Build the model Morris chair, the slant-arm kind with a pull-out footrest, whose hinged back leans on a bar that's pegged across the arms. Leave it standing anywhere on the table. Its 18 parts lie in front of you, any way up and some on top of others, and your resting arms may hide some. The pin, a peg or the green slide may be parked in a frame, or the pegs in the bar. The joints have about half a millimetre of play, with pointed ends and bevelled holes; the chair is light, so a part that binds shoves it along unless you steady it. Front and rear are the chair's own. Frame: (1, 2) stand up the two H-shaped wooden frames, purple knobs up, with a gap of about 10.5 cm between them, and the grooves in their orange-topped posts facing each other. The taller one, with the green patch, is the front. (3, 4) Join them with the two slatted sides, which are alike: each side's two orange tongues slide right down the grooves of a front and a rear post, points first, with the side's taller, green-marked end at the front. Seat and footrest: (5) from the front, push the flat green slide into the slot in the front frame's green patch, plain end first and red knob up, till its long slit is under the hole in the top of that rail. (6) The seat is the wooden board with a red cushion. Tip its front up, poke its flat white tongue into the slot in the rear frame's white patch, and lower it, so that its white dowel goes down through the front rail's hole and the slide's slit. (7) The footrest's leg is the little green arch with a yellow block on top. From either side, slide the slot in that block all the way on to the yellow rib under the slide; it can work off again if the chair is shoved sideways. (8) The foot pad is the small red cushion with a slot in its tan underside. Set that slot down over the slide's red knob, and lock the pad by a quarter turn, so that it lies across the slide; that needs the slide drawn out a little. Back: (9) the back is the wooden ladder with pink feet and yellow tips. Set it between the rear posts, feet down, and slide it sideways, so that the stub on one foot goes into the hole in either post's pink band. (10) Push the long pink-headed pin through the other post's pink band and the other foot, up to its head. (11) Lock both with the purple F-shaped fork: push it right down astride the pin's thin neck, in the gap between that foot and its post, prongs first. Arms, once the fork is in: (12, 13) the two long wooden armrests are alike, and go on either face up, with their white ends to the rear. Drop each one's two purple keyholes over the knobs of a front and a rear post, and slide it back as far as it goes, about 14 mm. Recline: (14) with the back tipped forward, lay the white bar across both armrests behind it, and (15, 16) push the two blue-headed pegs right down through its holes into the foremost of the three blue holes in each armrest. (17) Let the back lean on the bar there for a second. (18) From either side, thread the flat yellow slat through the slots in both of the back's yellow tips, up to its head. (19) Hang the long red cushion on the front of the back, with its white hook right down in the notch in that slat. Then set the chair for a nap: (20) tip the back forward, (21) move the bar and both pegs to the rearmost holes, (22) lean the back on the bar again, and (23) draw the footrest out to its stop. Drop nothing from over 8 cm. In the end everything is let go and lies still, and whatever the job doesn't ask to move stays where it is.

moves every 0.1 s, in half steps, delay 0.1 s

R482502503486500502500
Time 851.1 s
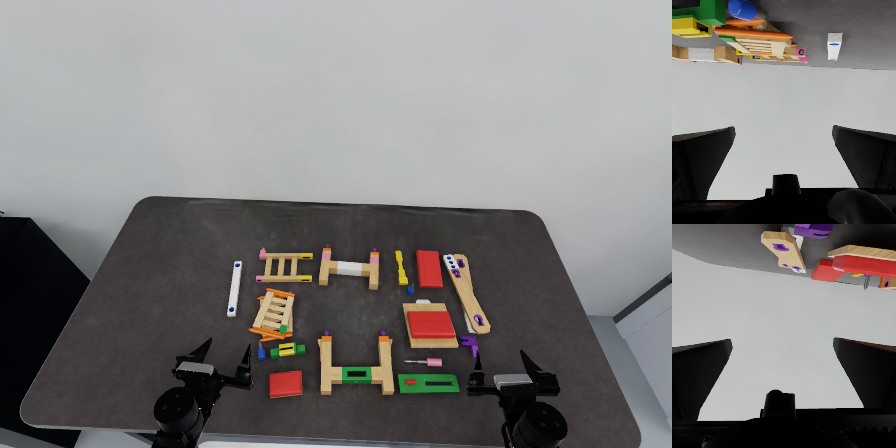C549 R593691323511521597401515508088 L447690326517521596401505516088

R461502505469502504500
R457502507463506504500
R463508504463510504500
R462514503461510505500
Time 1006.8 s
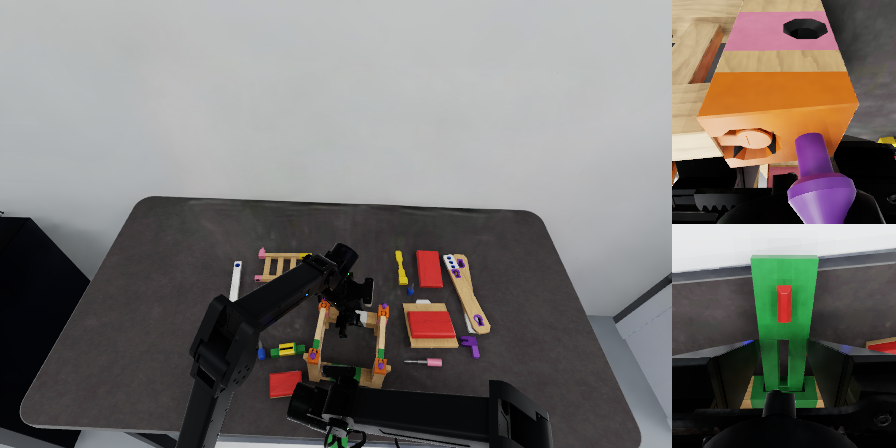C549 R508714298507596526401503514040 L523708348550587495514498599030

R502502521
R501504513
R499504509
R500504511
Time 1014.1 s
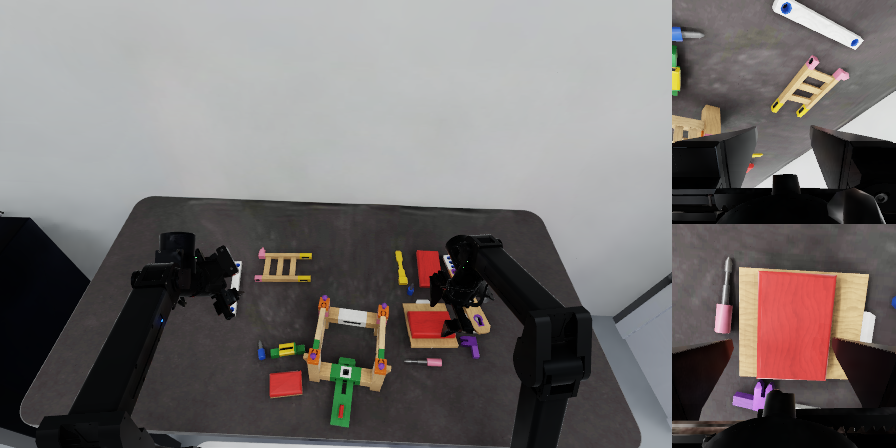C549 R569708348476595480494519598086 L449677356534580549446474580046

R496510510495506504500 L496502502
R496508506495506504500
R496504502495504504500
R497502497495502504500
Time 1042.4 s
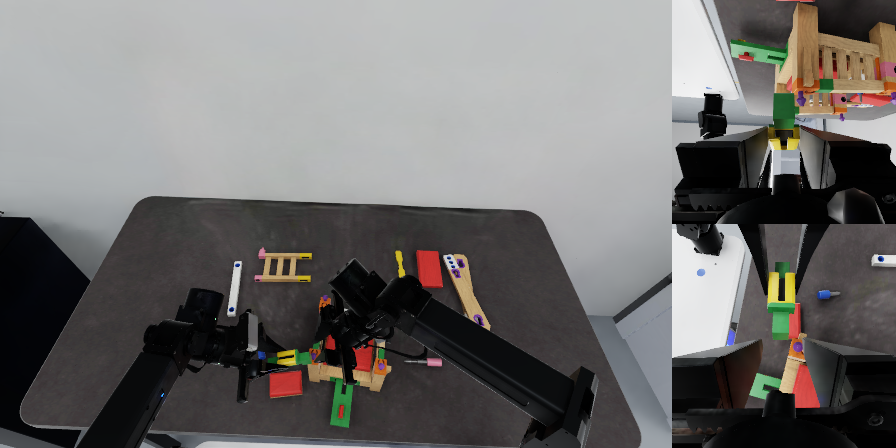C549 R495672314443581490487503599035 L481673311581558508489501599026

R501506493
R501506493495500498500
R502506495495502498500
R502506495495502498500
R502506495495500498500
R501506493
R494524492492504497500
R487542490490506496500
R482544492492506497500
R480536493495504498500
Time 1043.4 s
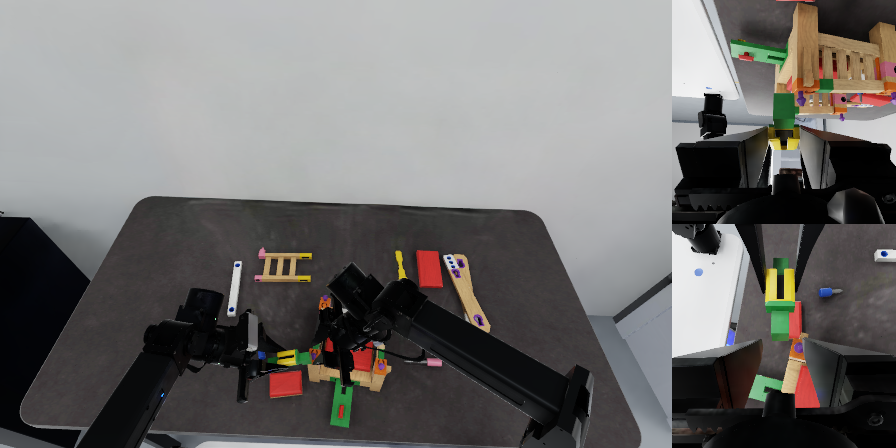C549 R493675314443582490489505599034 L481673311581558508489501599026

R490522496
R497514497
R500510496495502498465
R501510497495502498465
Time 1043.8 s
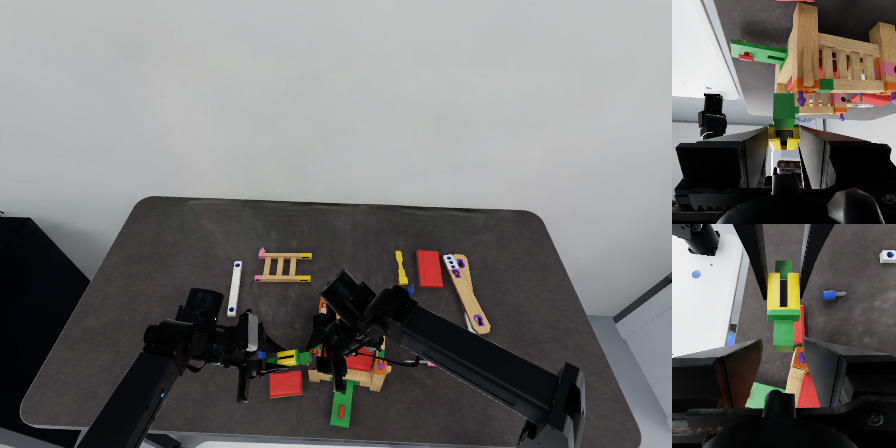C549 R491678313443582490489504599027 L481673311581558508489501599026

R503510497495502498480
R503510497495502498485
R503510497495502498485
R503510497495502498485
R503508497494502496490 L500500500500500500518
R503508497494502496490 L500500500500500500518
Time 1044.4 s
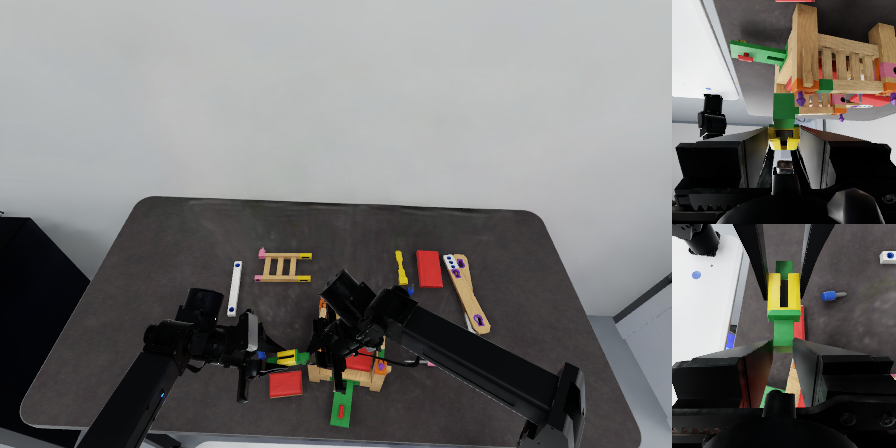C549 R491678313443581490489505599016 L481673311581558509489501599027

R503510497495502498490 L500500500500500500515
R502508495
R502506495
R500504496
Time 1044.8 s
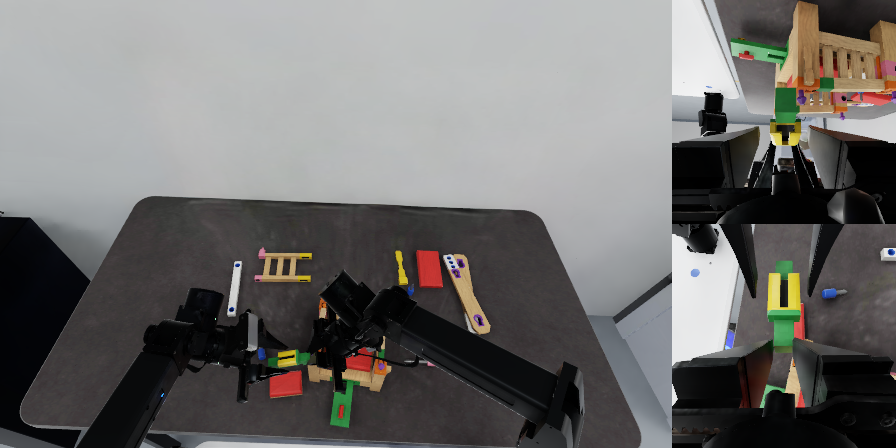C549 R491679313444582490489505599016 L481673311581557508489501599042

R500504496
R500504496 L490486502503500501500
R500504496 L481472501
R502504495 L478464498
R502504495 L480464493
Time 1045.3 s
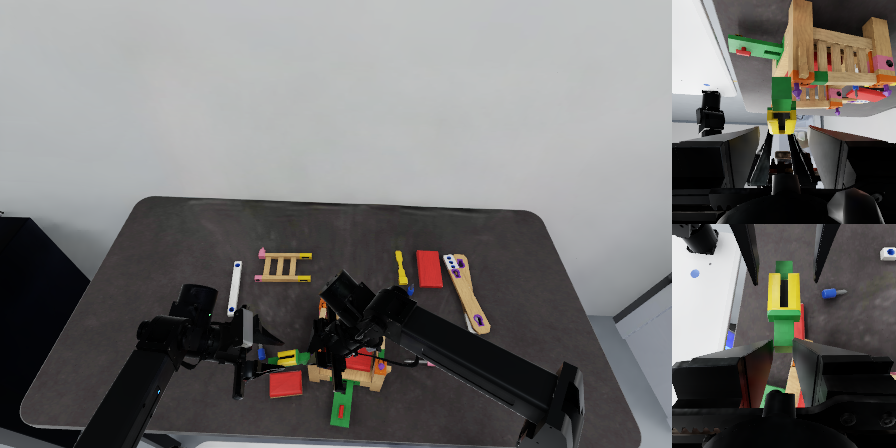C549 R491679313444582490490505599016 L479669312581558510488500599042

R530502488496502502490 L492484497495490504500
R556498479498504505490 L505506502493480505500
R563492481500506506490 L510518509492474507500
R558502478501506508490 L509520516489472509500
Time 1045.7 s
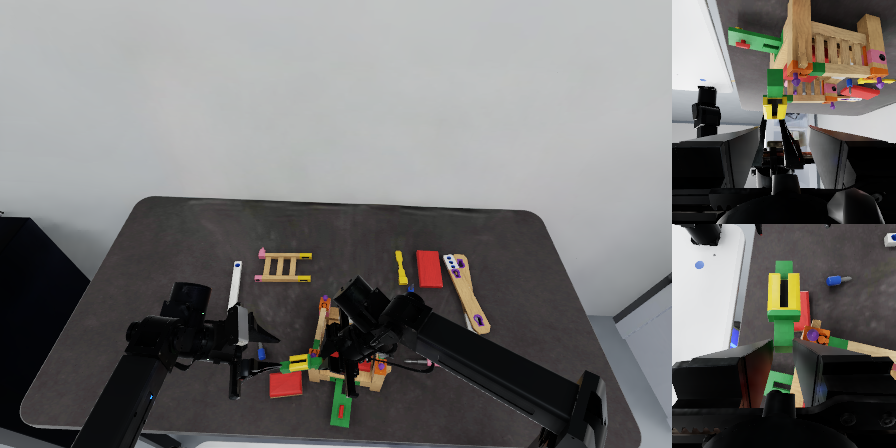C549 R498679311443581491492506600016 L479666311580559514482500598042

R558518474501506508490 L509520518489470509500
R558522472500506506490 L507520517490470508500
R554524474501508508490 L507520517493468509500
R554530474499508509490 L508520519493468509500
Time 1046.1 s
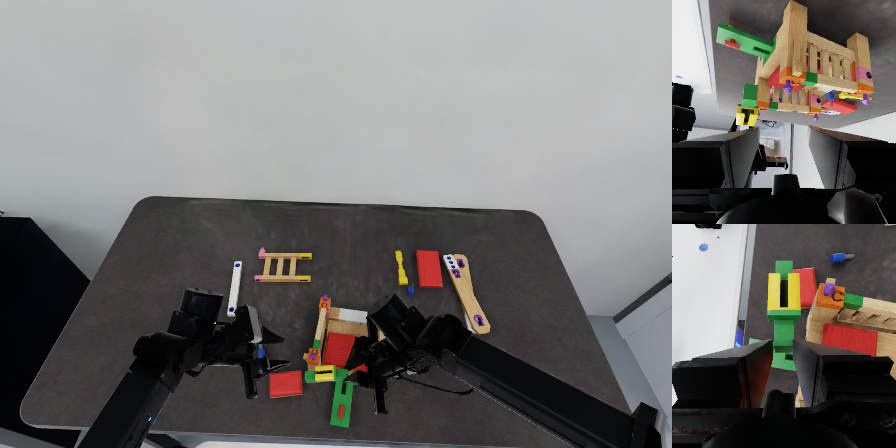C549 R511683306440580495497504600016 L481669313574563523467504594042

R550530475499508509490 L506518521493468509500
R548532474501508508490 L506518521493468509500
R547536472501508508490 L506518521493468509500
R547538472500508506490 L506518519494468507500
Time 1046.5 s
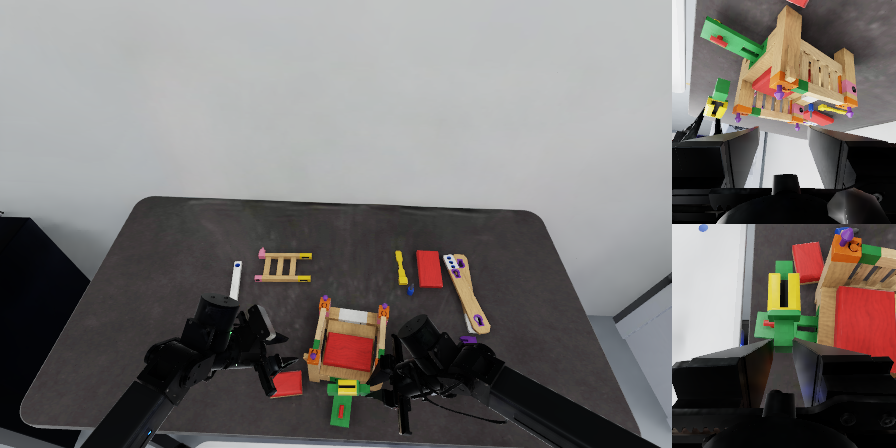C549 R522690301436577499502503600016 L484671315566568532451506587042

R543540474501508508490 L506518519494468507500
R541544474501508508490 L506518521495468509500
R540544475499508509490 L506518521495468509500
R531548476501506508490 L505518522495468509500
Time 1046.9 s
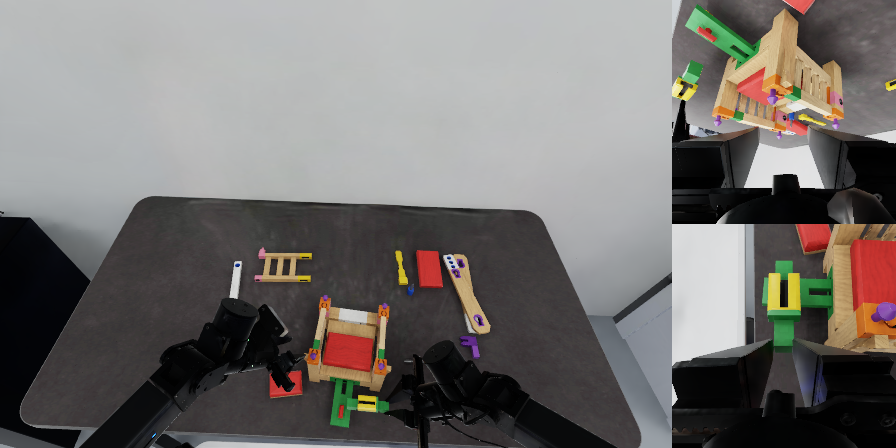C549 R531699295434575504508503600016 L487674318556572540437507577042

R525556477501504508490 L505514522497468508500
R522556480500504506490 L505512522497468508500
R502558488 L507508523499468507488
R483562496 L507510523499466509488
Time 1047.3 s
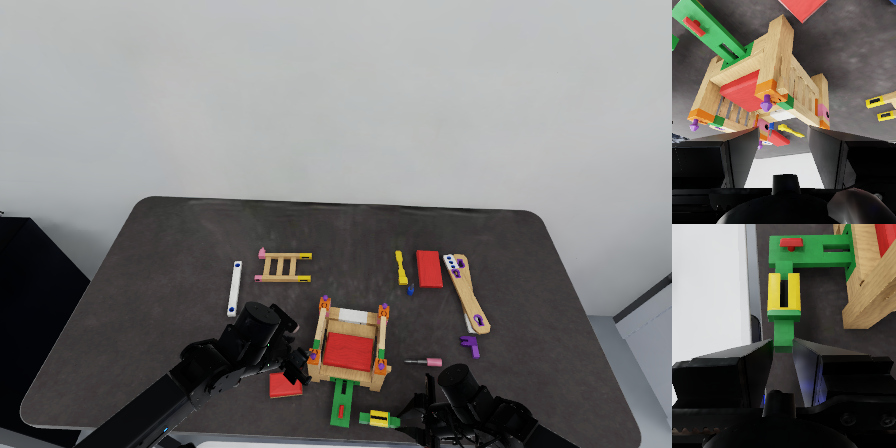C549 R537711291433574506512503599016 L489678320545577545424507565040

R475560502 L507510523499468507493
R481530506504502505490 L506512526497464510500
R490502506504502505490 L509514527496458510500
R497496503 L508518525494456511500
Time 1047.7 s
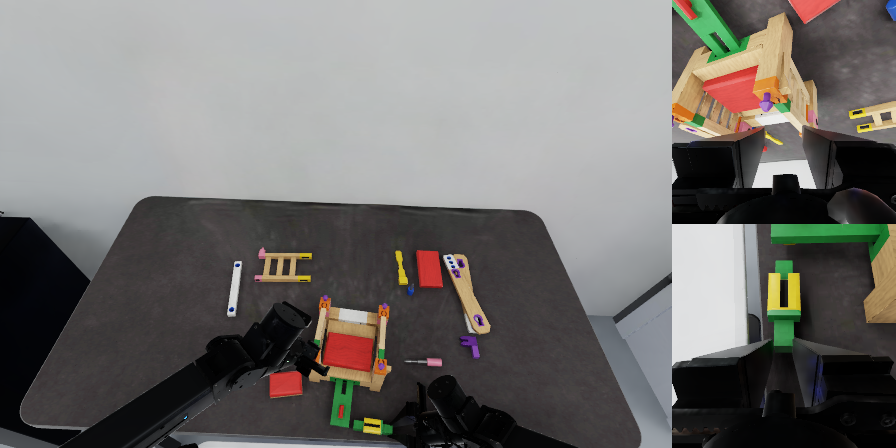C549 R534720290432573506511503599016 L492680323532581549413505550032

L507518523496454512500
L507518523496454512500
L505518524496456512500
L499522524499468509500
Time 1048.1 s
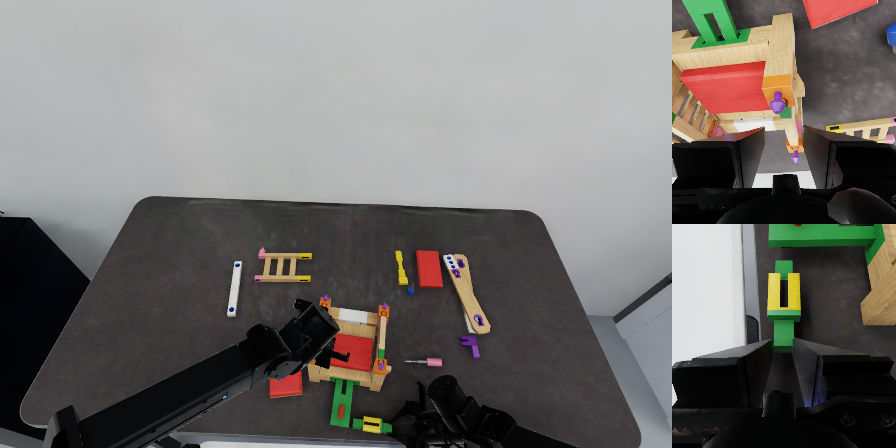C549 R534720291432573506512502599016 L495685326514586550403500526032

L496524523500482506500
L496522521503490503500
L496518521505494502500
L495516519505496502500
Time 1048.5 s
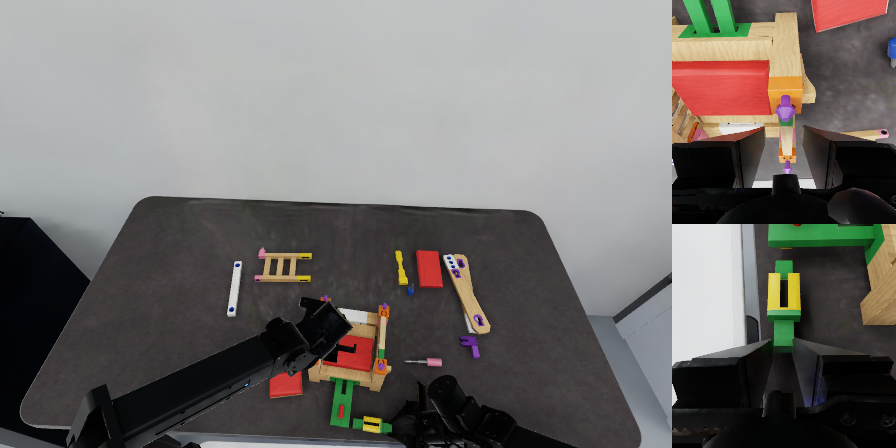C549 R534720291432573506512502599016 L496689329507587549401499516032

L493516516504496505500
L495516515504498505500
L493516516
L493516516
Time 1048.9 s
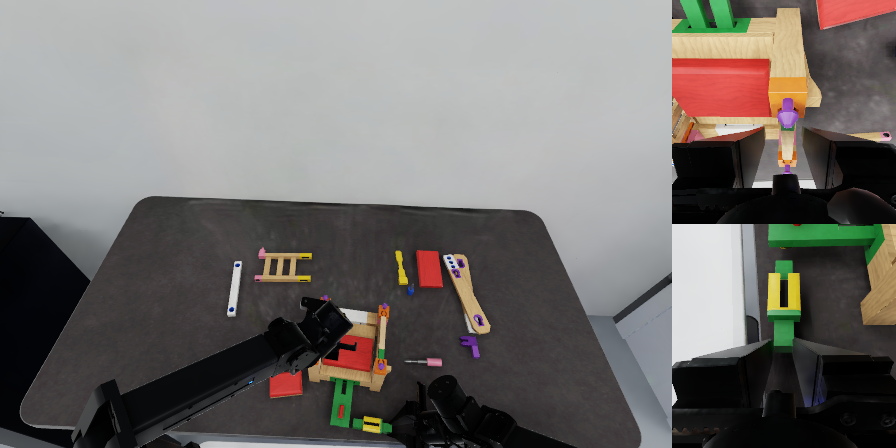C549 R534720291432573506512502599016 L497691331507587549401499515032

L494512511
L492508507
L492504506
L492504506
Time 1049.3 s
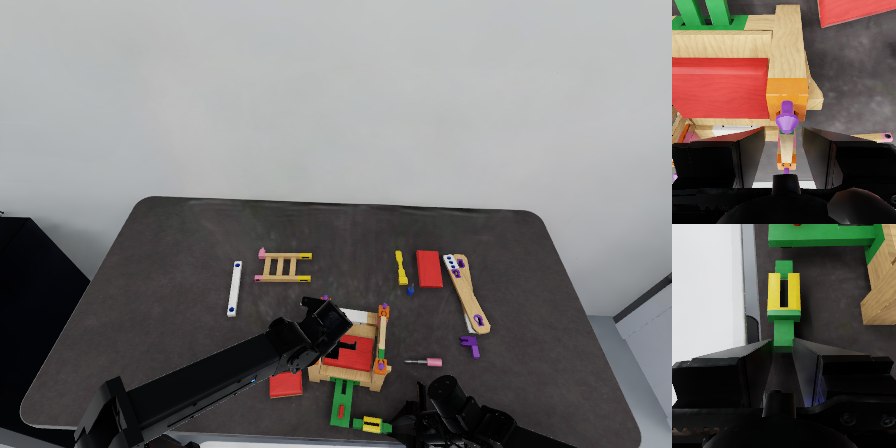C549 R534720291432573506512502599016 L497693332507587550401499515032

L493504505
L493504505
L492504506
L493502505
L493504505
L493504505
L492504506
L493504505
L493504505
L493504505
L493504505
L493504505
L493502505
L495500504
L496500502
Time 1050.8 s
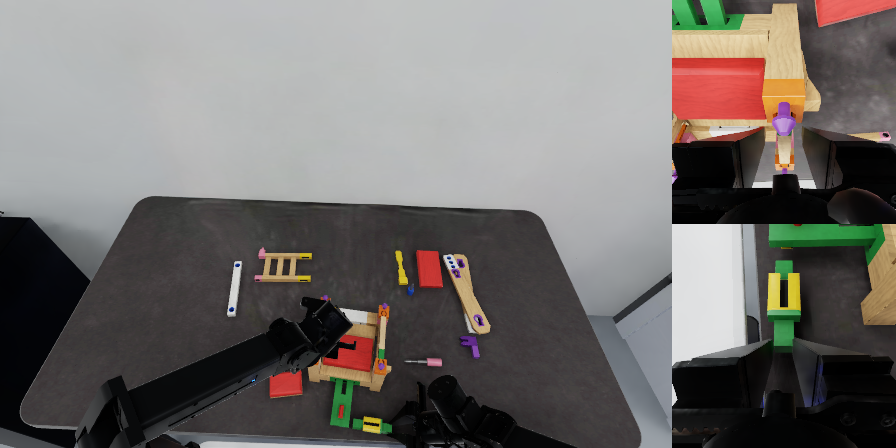C549 R534720291432573506512503599016 L496693332506586550401498515032

hold
hold
hold
hold
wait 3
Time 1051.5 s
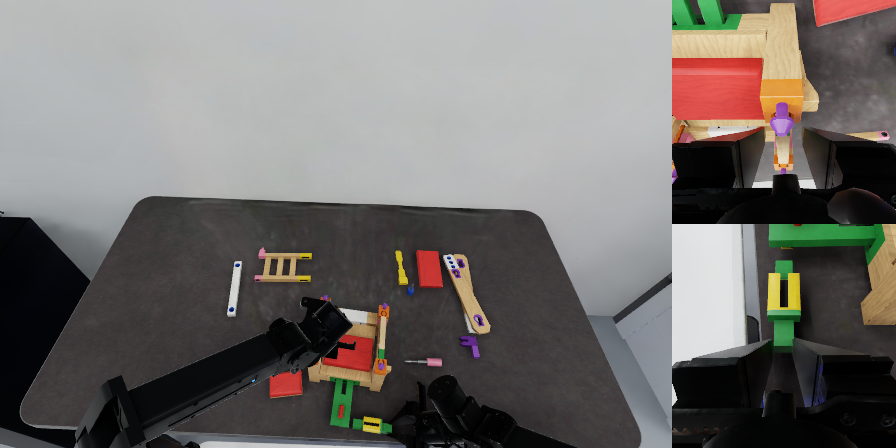C549 R534720291432573506512503599016 L496693332505586551401497514032

R494502502 L500500500500500500469
R489506505 L500500500500500500468
R488504507 L500500500500500500483
R487500510 L498500501500498500489
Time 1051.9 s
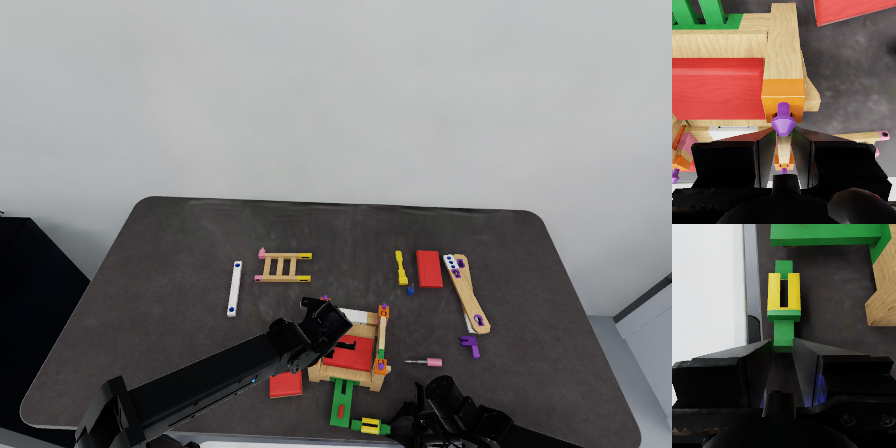C549 R533721290432573505511503599016 L496693332505586551401497514012

R486502508 L498500501500498500489
R490502506 L498500501500500500489
R490500506
R488500507
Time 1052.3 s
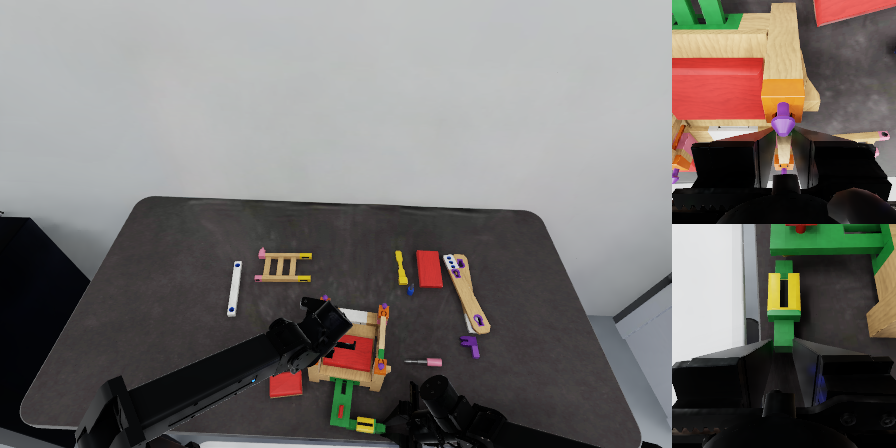C549 R530721291431572505511503599016 L496693332505586551401497514012

R490500506
R490502508
R488502507
R488500507
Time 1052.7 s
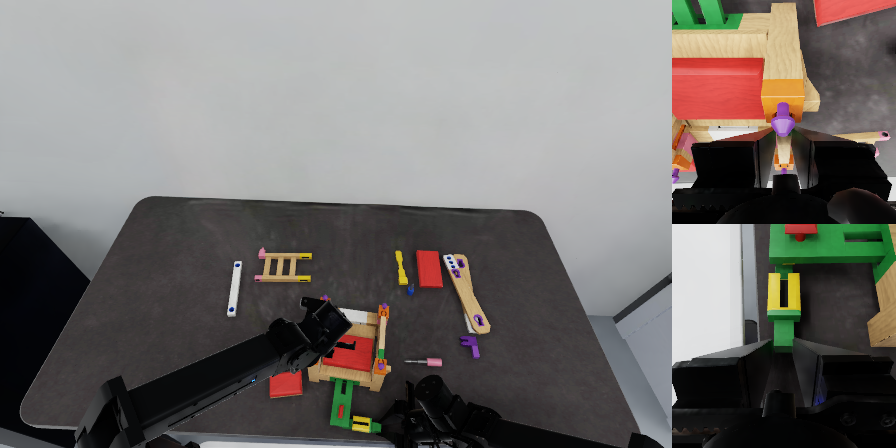C549 R528721291431572505511503599016 L496693332505586551401498514012

R490500506
R488502507
R490502506
R490500506
